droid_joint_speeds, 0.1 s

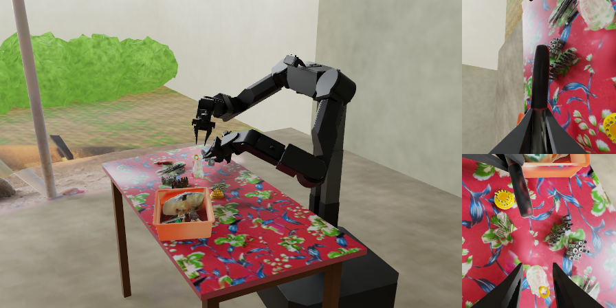R joints -51 29 49 -92 -54 26 74, 488 -67 186, 30 44 -85, 93 -33 16, 33. L joints 34 -26 -31 99 -11 -52 -24, 507 73 167, 62 -59 -51, -65 -2 -76, 13. Camera 993 1686 795, -32 -88 -34, -94 34 0

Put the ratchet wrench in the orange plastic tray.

[0.18, 0.15, -0.07, -0.11, 0.22, -0.97, 0.11, 0.66, 0.08, 0.05, 0.52, -0.64, 0.64, 0.00, -0.64, 1.00]
